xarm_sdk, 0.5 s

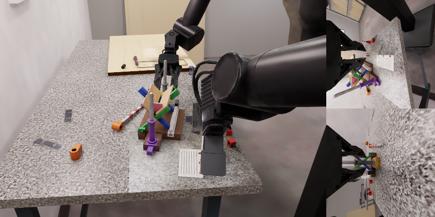R 402 -142 74, -3 87 -50, -100 -3 1, 39. L 240 144 102, 6 -71 -71, 100 9 0, 25. Camera 242 755 499, 16 -86 -48, -98 -18 0
right.set_servo_cartesian([401.7, -142.3, 73.9, 179.1, 60.0, -88.9])
right.set_gripper_position(320)
left.set_servo_cartesian([240.0, 144.3, 102.0, -179.7, 45.2, 95.6])
left.set_gripper_position(205)

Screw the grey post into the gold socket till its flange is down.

right.set_servo_cartesian([401.9, -156.3, 81.6, 179.0, 60.0, -88.9])
right.set_gripper_position(327)
left.set_servo_cartesian([240.1, 144.4, 102.0, -179.8, 45.1, 95.6])
left.set_gripper_position(213)
